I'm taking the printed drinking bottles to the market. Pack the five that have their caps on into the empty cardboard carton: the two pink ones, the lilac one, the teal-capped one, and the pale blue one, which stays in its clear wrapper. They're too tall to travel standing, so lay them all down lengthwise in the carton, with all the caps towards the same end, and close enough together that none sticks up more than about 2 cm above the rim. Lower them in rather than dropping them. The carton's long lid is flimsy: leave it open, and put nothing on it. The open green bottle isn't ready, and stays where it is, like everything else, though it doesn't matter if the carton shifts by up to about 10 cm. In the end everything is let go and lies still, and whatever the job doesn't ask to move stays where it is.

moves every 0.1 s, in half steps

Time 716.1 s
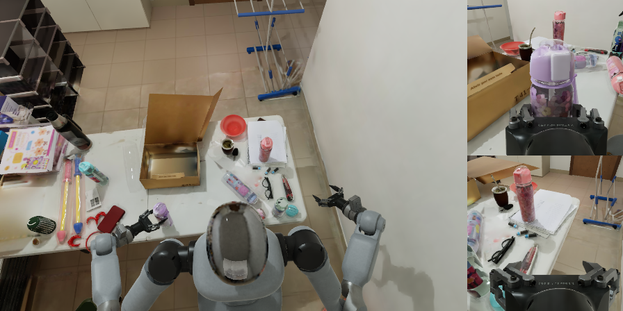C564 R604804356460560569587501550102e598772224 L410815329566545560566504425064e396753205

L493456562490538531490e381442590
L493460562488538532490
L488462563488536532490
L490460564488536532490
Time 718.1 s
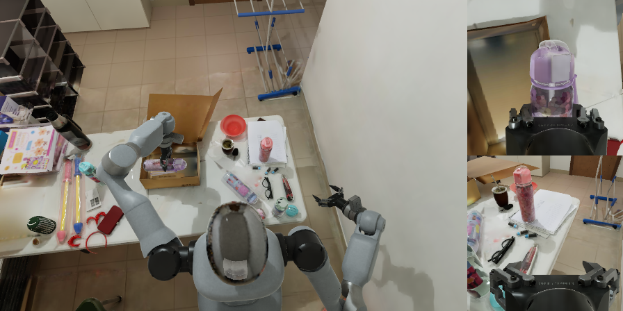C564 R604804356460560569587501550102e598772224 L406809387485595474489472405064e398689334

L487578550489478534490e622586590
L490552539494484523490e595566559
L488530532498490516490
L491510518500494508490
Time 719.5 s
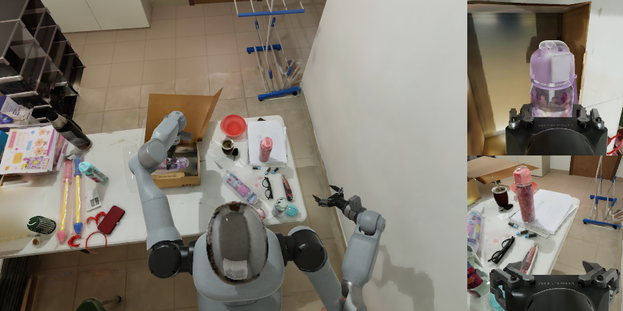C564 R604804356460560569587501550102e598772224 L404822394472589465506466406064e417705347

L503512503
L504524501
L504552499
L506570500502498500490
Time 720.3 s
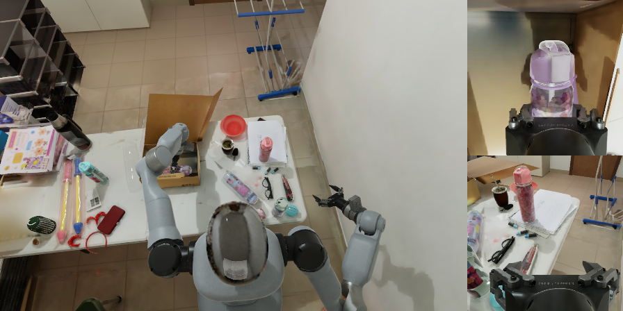C564 R604804356460560569587501550102e598772224 L405842390472590466508467406064e419716348

L500532484
L504520491
L504508501
L501504502
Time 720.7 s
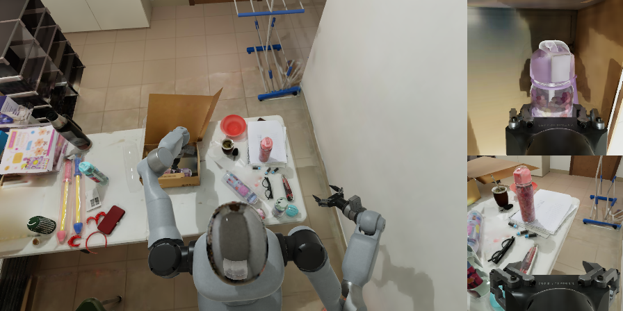C564 R604804356460560569587501550102e598772224 L404846388472589466507466406064e420718348

L503502503
L504500501
L504500501
L504500501
L503500503
L503500503
L503500503
L504500501
L504500501
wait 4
L501500502500500500514
L501500502500500500509
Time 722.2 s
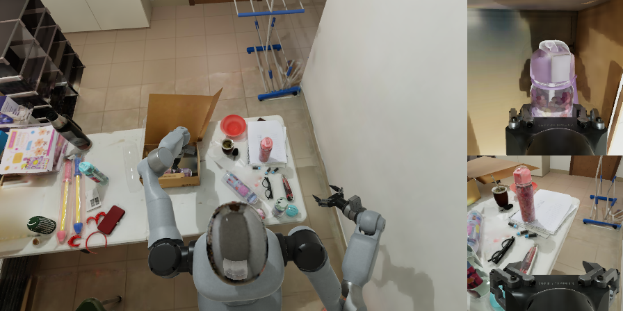C564 R604804356460560569587501550102e598772224 L405846389472590466507466406068e420718348

L500500500500500500508
hold
hold
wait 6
L501492502
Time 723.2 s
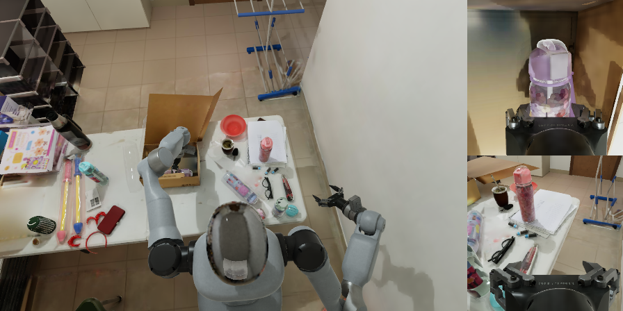C564 R604804356460560569587501550102e598772224 L405846388472590466507466406072e420718348

L502484507
L502454515
L503430519
L494414523504500499500
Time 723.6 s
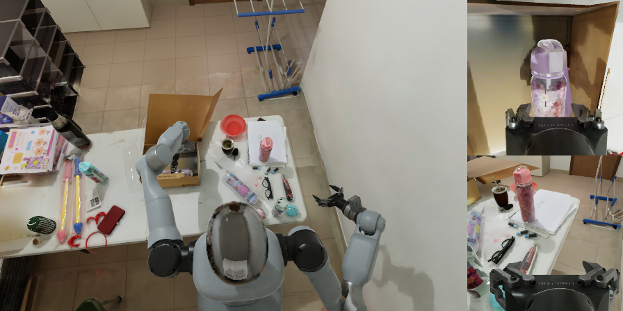C564 R604804356460560569587501550102e598772224 L406836392472590466507467406072e419711348

L481414518507498498500
L463420507514494493500
L456426502521492489500
L449440489529490484500
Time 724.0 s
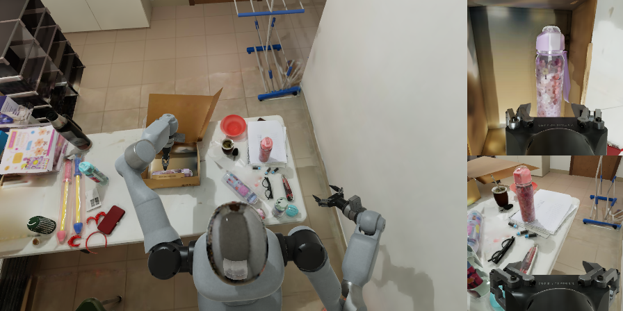C564 R604804356460560569587501550102e598772224 L400821395477594475509477403072e409696342

L448452485535490482500e387418406
L442466475536486480500
L441476471534482480500
L437486470532476477500
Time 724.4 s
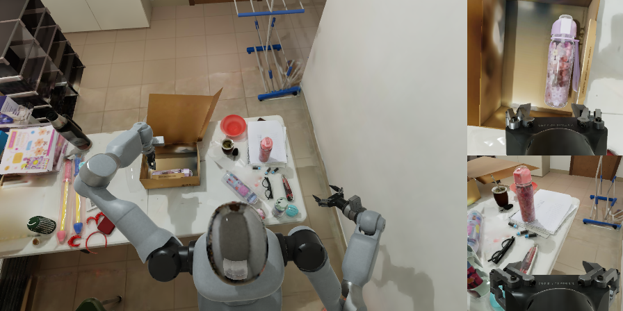C564 R604804356460560569587501550102e598772224 L387813394491600500518502402072e386684321

L439490472532474477500
L434498473529470476500
L436504474525468475500
L432506477525464475500
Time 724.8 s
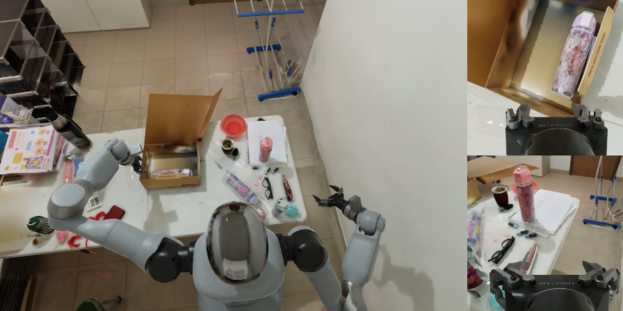C564 R604804356460560569587501550102e598772224 L372811389506597524543519412072e367691294

L429506478525462473500e446570384
L429506478523464473500e458578387
L426504482525464475500
L425500488527462476500
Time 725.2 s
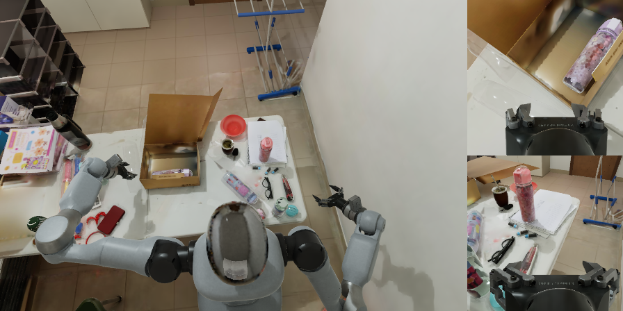C564 R604804356460560569587501550102e598772224 L358813385515589543568522430072e360706272

L424502483525462473500
L424502483527462476500
L422502483526462478500
L428506482528462478500
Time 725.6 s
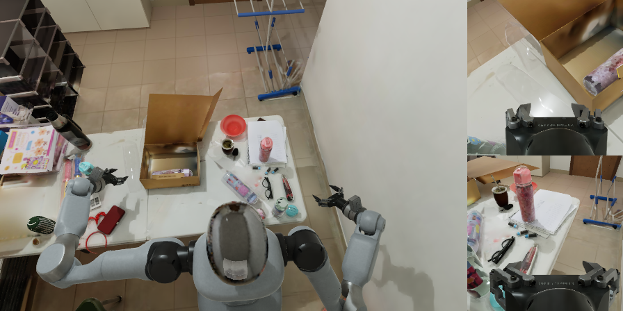C564 R604804356460560569587501550102e598772224 L346813382516579560585520452072e359720256

L428504484529462482500
L433510481531462485500
L436506484534462488500
L438510483533462490500
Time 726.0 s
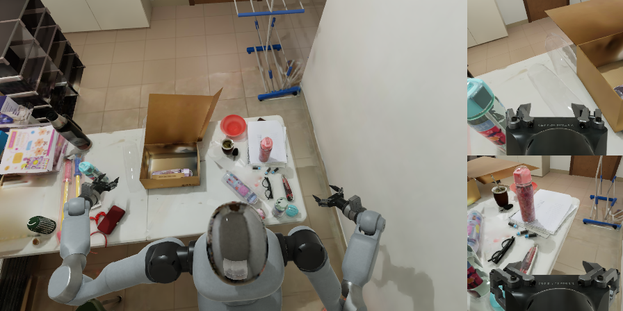C564 R604804356460560569587501550102e598772224 L329815379502559580597518485072e365737241

L442510484533464492500
L446512485533464492500
L445516480533462492500e553588468
L443518480533462492500e557590477
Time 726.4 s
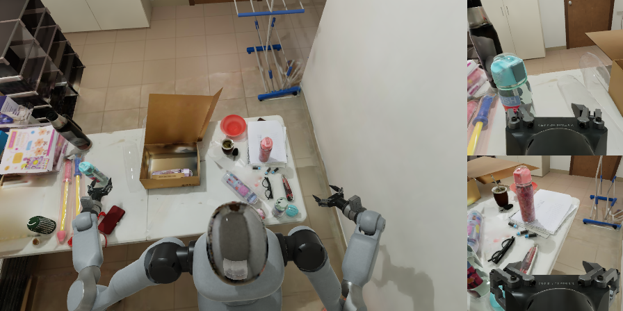C564 R604804356460560569587501550102e598772224 L317816376481539590598512515072e374753234

L445516482533464492500
L447514483531466493500
L451516482529468493500
L465514485520476495500
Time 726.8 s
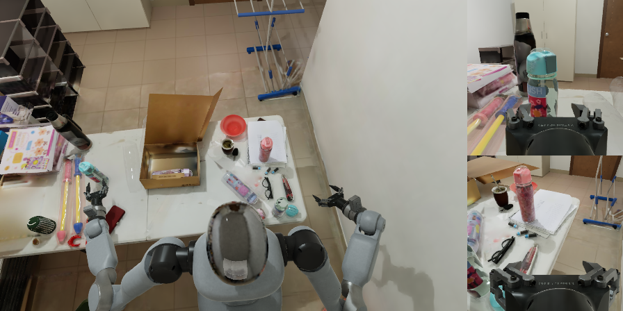C564 R604804356460560569587501550102e598772224 L308817374463522591593504537072e383767234

L478514488511484497500
L489506495504494499500
L499508498
L500504498
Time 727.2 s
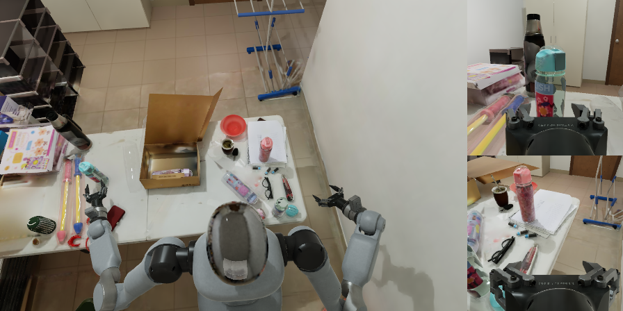C564 R604804356460560569587501550102e598772224 L305818372458518589590500543072e386770235

hold
hold
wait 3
L496504509500500500523
L491506518500500500523
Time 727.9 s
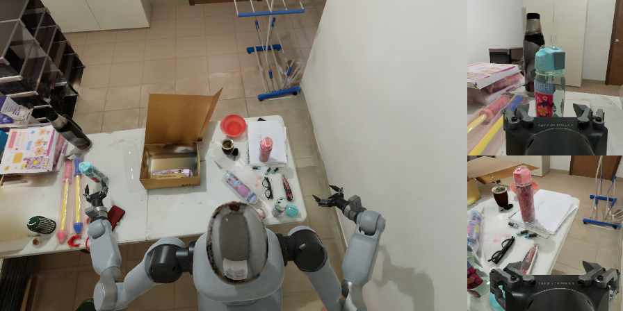C564 R604804356460560569587501550102e598772224 L305819373458518589590500543084e386771237

L479508542500500500517
L469510560
L463510565
L461514556
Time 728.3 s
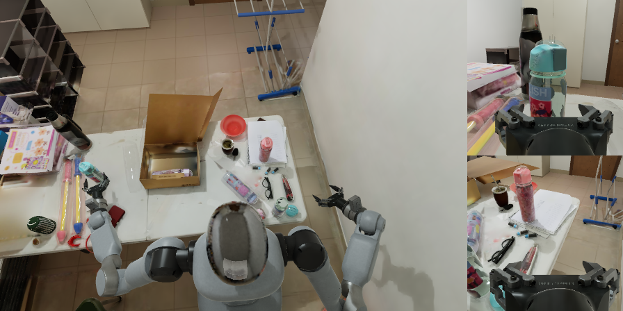C564 R604804356460560569587501550102e598772224 L300821385459518589591500542094e384773248

L468510537
L476506523
L485504509
L491498502
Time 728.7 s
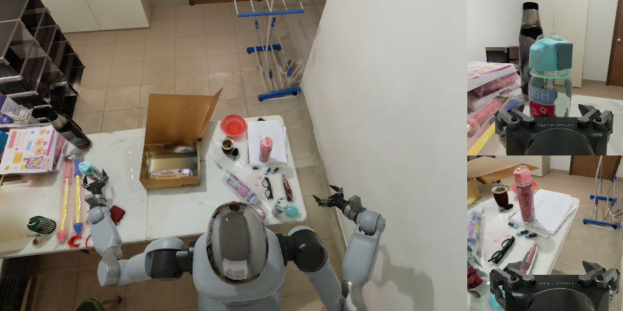C564 R604804356460560569587501550102e598772224 L297823390458518589590500543094e383774256

L494496499
L496496499
L496496499
L496496499
L496496499
L496496499
L496496499
hold
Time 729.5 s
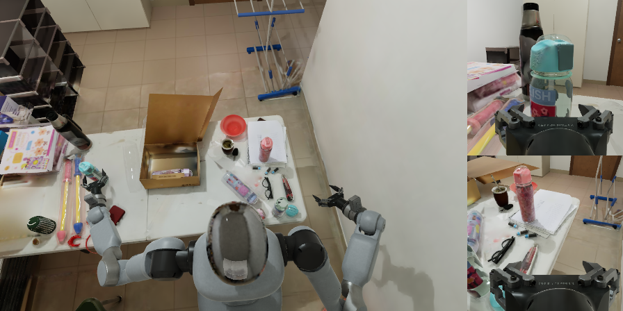C564 R604804356460560569587501550102e598772224 L297822390458518589590500543094e383774256

hold
hold
L498500500502500500460
L498500500502500500460
L500502500500500500460
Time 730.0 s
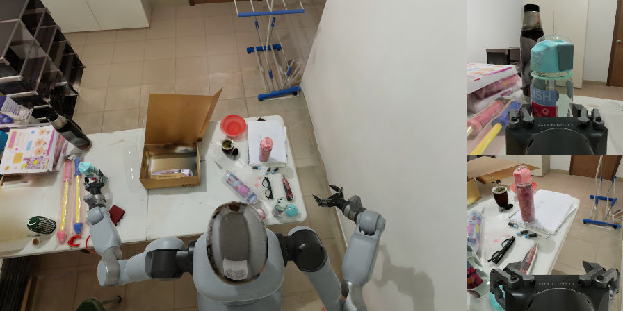C564 R604804356460560569587501550102e598772224 L296822389458517589590500543066e383774256

L501502502500500498460
L501502502500500498460
L501502502500500498460
L501502502500500500460
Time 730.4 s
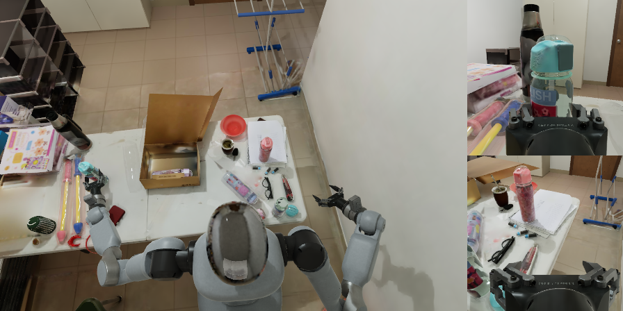C564 R604804356460560569587501550102e598772224 L296822390458517589591500543064e382774256

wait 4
L503494497
L506486493
L517470496494506509490
L526456502489514518490
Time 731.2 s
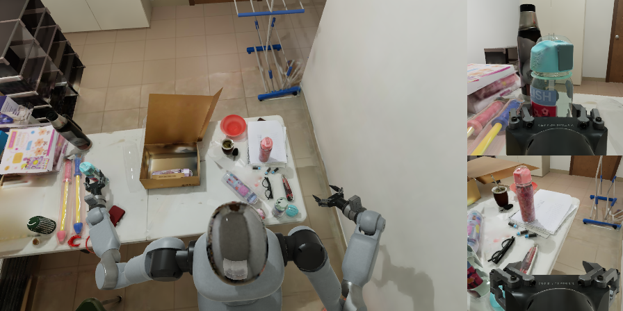C564 R604804356460560569587501550102e598772224 L299820389460519589591505540064e381771252

L536444513487522528490
L542446514482524531490
L550450516480526532490
L555454520479528534490
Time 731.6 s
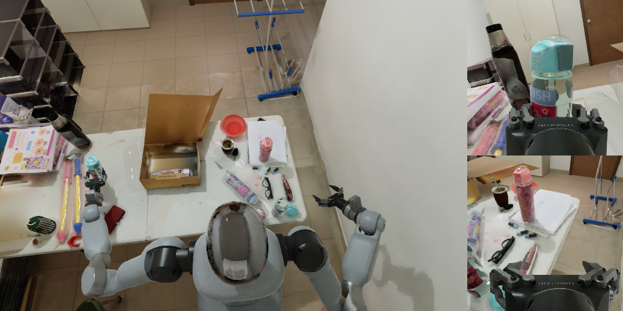C564 R604804356460560569587501550102e598772224 L306812390469523592593526525064e375763247

L562460524479528536490
L570468526477528534490
L585478529477530534490e474450496
L591482531475530533490e477452502
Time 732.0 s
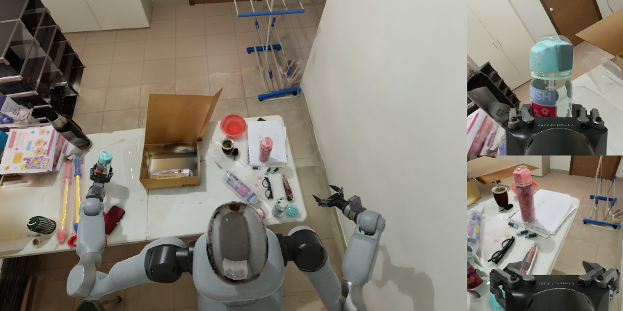C564 R604804356460560569587501550102e598772224 L321807395482535592584554497064e368750246

L601486533476528531490
L610484540475528533490
L616496537475528533490
L616496537473528533490
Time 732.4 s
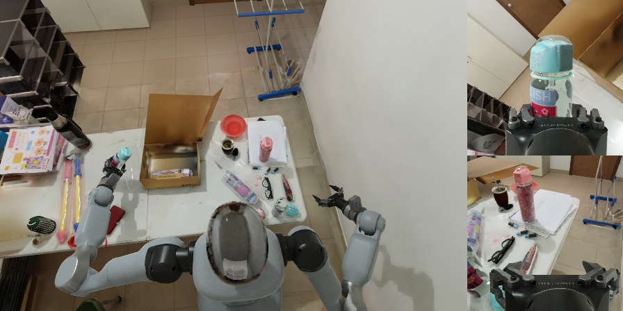C564 R604804356460560569587501550102e598772224 L341807401488549587567569471064e364739250

L616494537474528531490
L616490539476530531490e489482551
L613496534475530533490e500518551
L613492536476528531490
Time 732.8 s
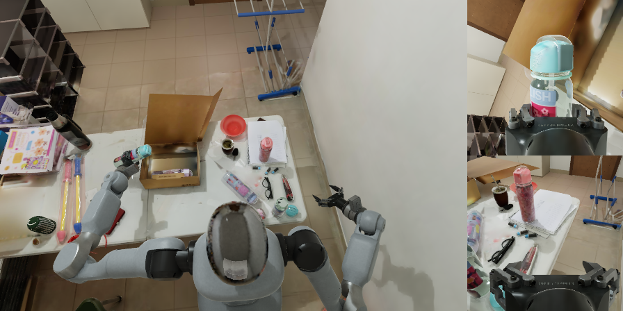C564 R604804356460560569587501550102e598772224 L362808408491563577540573445064e362737261

L618494540476526529490
L618492540476526529490
L616498539475526527490
L610502538473522524490
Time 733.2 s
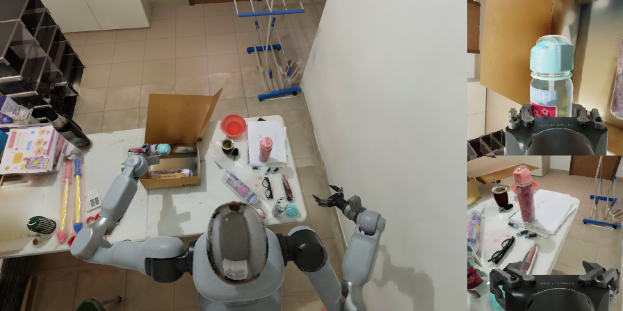C564 R604804356460560569587501550102e598772224 L383808414488575565513566426064e366747278

L600516535470514519490
L590526535469510517490e562548623
L570540532469500509490e568542616
L555554526467492502490
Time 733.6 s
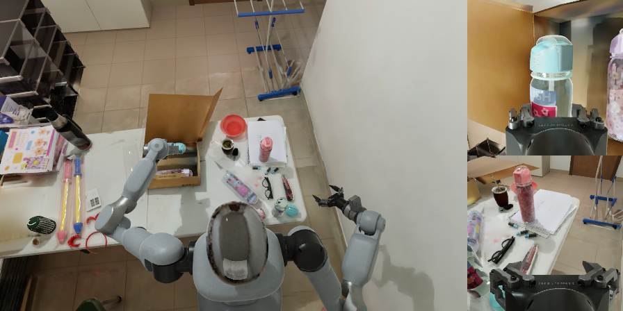C564 R604804356460560569587501550102e598772224 L400815419483587547503548412064e377755300

L527544517475490502490
L516530512485492501490
L503514505494494500490
L507504504
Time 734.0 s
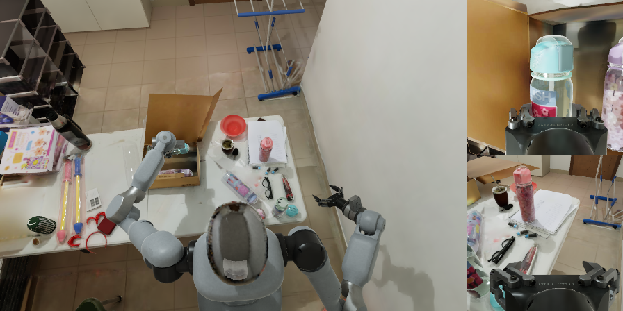C564 R604804356460560569587501550102e598772224 L402821421480591537507539408064e384756310

L503498503
L506500501
L506500501
L506500501
L508500502
L508500502
L506500501
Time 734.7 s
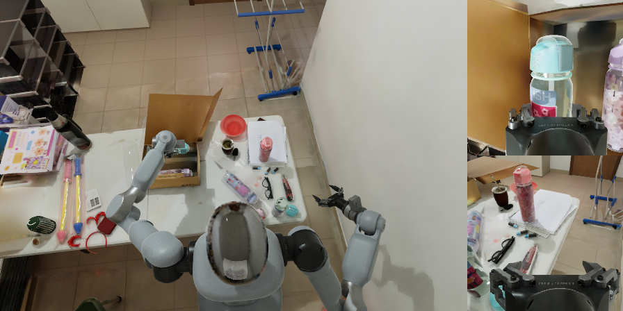C564 R604804356460560569587501550102e598772224 L402821421480591538507540408064e384756310

L504498501
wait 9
L500512500
L500524500
L499554498
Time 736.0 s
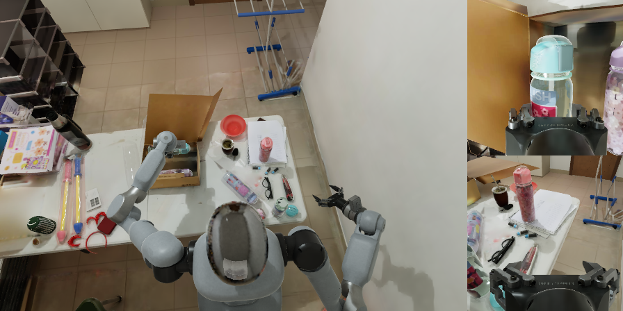C564 R604804356460560569587501550102e598772224 L403822422480590538507540409064e384757310

L497576497
L497588497
L496588501496502501490
L497576503
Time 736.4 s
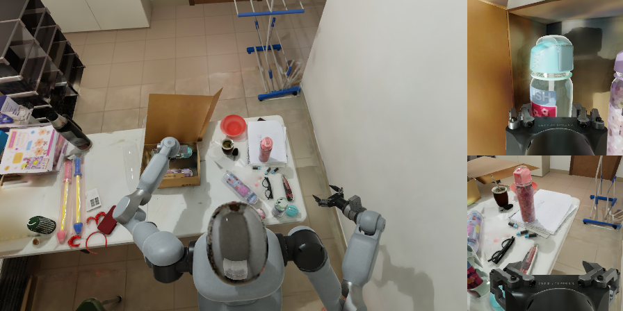C564 R604804356460560569587501550102e598772224 L403836423480590538506540409064e388762310

L495566505
L493544502e521524497
L495528497e514522493
L497514495
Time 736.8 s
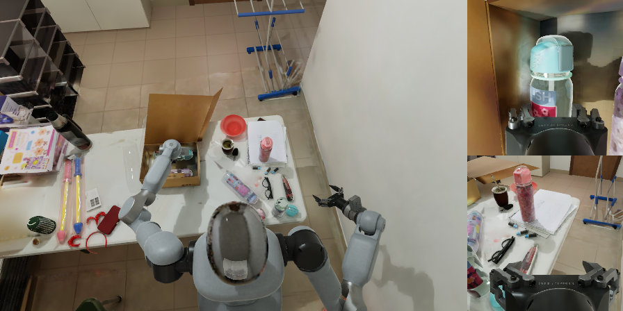C564 R604804356460560569587501550102e598772224 L403845424480591537506539408064e392766310

L497506497
L497504497
L497504497
L497504497
L498502500
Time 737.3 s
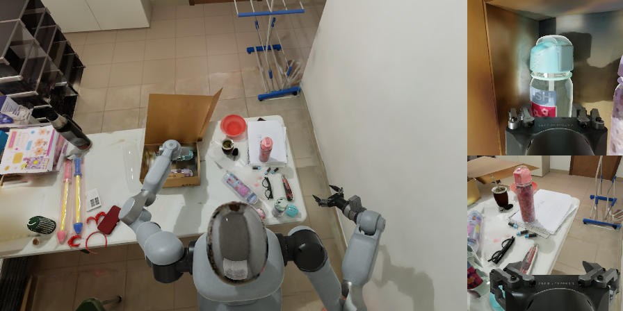C564 R604804356460560569587501550102e598772224 L403846423480591537506539408064e392766310

hold
L498500500500500500514
L500500500500500498509
L500500502500500498508
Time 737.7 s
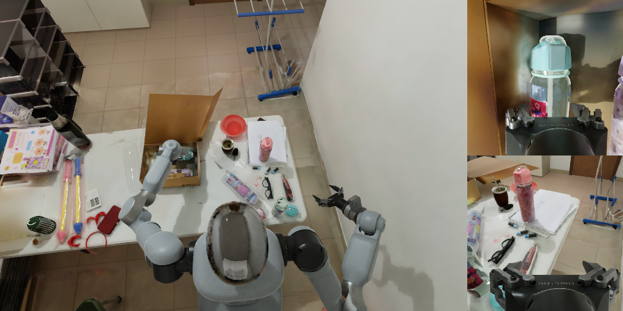C564 R604804356460560569587501550102e598772224 L403846424481591537506539408072e392766310

hold
hold
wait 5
L499490496
L502482492
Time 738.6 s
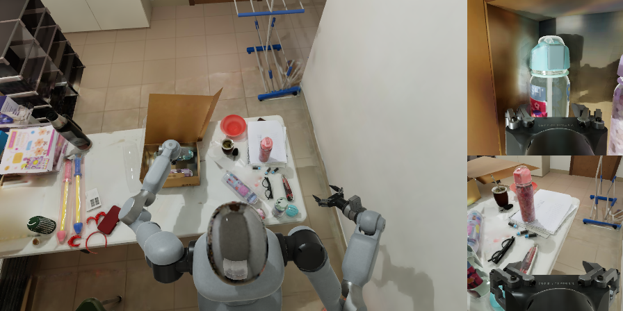C564 R604804356460560569587501550102e598772224 L403845423481591537506539408072e392766310

L501454488500498502500
L501430486
L507410489501506502500
L512408486501510502500
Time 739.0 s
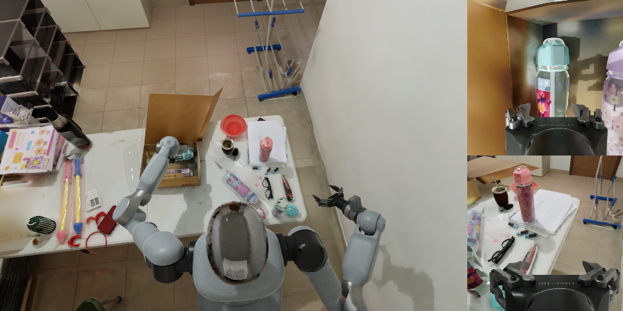C564 R604804356460560569587501550102e598772224 L404832420481591537505538408072e387762309

L523414483503520505500e472476487
L534422478503528505500
L551440467501536504500
L562452460500544506500
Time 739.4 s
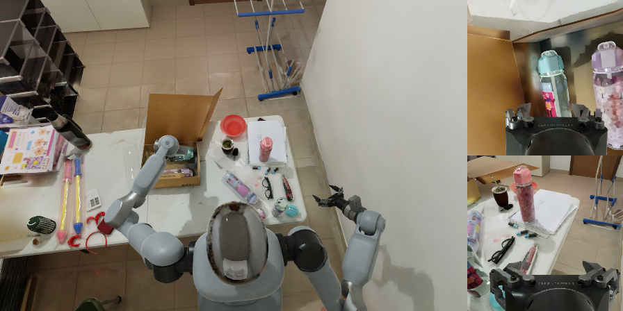C564 R604804356460560569587501550102e598772224 L410819416485590541488539409073e382758306

L571462454502550507500
L573470448502550509500e462462472
L576476445500552508500e465458477
L576476445502552509500
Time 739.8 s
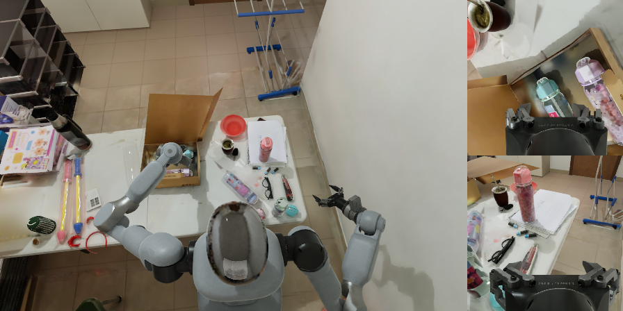C564 R604804356460560569587501550102e598772224 L426811406497589546451539422073e375751300

L577486439502552507500
L579496431500552506500
L579508421500552506500
L580514417500550506500
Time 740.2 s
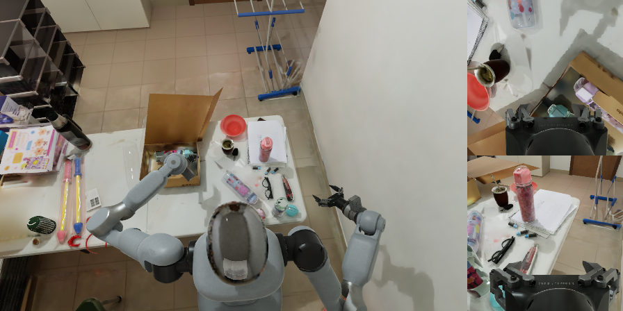C564 R604804356460560569587501550102e598772224 L442810393511588546425537445073e371749295

L580522411500550508500
L582522409500552506500
L583524407500552506500
L580524409500552506500
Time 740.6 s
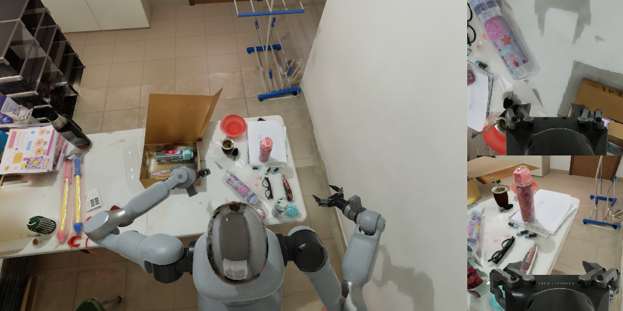C564 R604804356460560569587501550102e598772224 L456814379521588542410534473073e370748291

L581526407500552506500
L578526408500550506500
L580524409500550506500
L586522410501552504500
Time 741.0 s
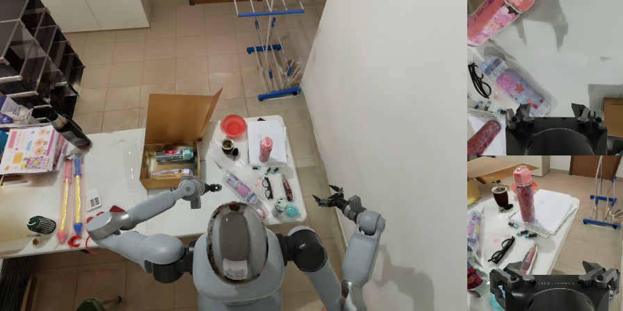C564 R604804356460560569587501550102e598772224 L474819360531589533405529511073e371750292

L581522413501552504500
L576522418501552504500
L568522424499552504500
L563520429499552504500
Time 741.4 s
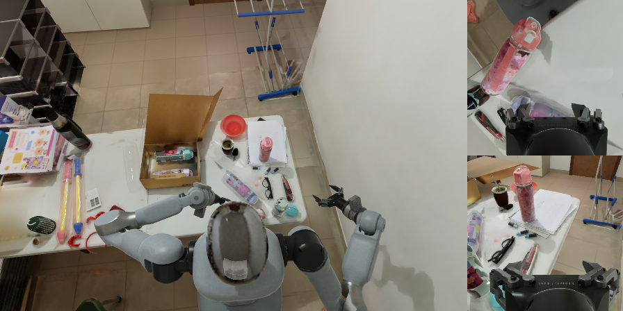C564 R604804356460560569587501550102e598772224 L488823344538590520415526546073e374753296

L554518441503550503500
L549520444503550503500e512460567
L545522443501550504500e515424598
L539522450502552507500
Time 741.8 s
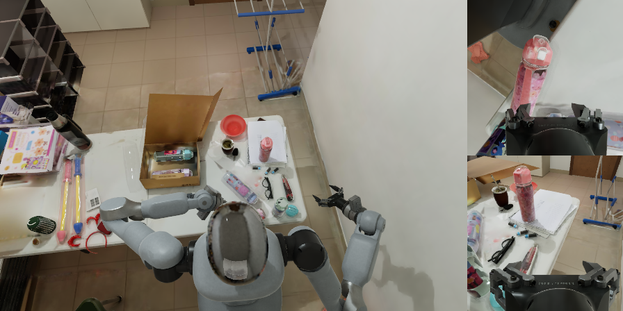C564 R604804356460560569587501550102e598772224 L498827333542591507437523574073e378746309

L535524451502548507500
L531522456503544505500
L522516468501530504500e537452565
L513512481501518504500e531460549
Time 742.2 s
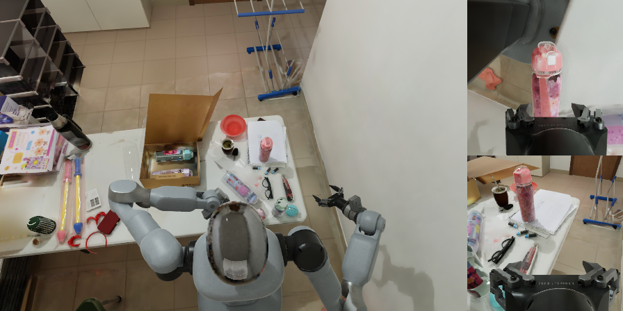C564 R604804356460560569587501550102e598772224 L504830325539592497457521588073e385737323

L506506491500508502500
L501504496
hold
hold
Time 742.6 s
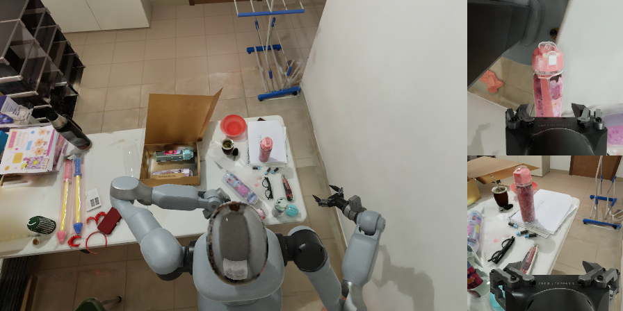C564 R604804356460560569587501550102e598772224 L504830324539592496459521589073e387735326

hold
L505510497502502500522
L509520498502502500522
L518544492500500500516e530500528
